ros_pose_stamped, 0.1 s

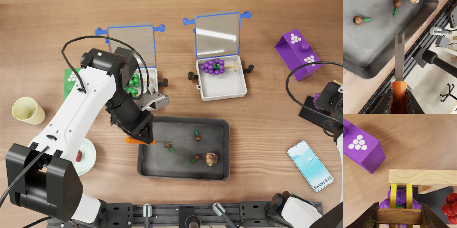R 312 -413 159, 58 -34 -74, -51 -86 -1, 36. L 191 98 188, -43 -41 -80, -52 -62 59, 15. Camera 28 34 902, 30 0 -95, -2 -100 -1
right_pose: {position: {x: 0.3122, y: -0.4130, z: 0.1593}, orientation: {x: 0.901, y: -0.247, z: 0.346, w: 0.092}}
right_gripper: {position: 0.0358}
left_pose: {position: {x: 0.1911, y: 0.0976, z: 0.1883}, orientation: {x: 0.888, y: -0.334, z: -0.136, w: 0.283}}
left_gripper: {position: 0.0145}

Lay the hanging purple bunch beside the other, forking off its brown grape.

right_pose: {position: {x: 0.3097, y: -0.4121, z: 0.1596}, orientation: {x: 0.902, y: -0.243, z: 0.345, w: 0.091}}
right_gripper: {position: 0.0341}
left_pose: {position: {x: 0.1913, y: 0.0976, z: 0.1884}, orientation: {x: 0.889, y: -0.334, z: -0.135, w: 0.283}}
left_gripper: {position: 0.0000}
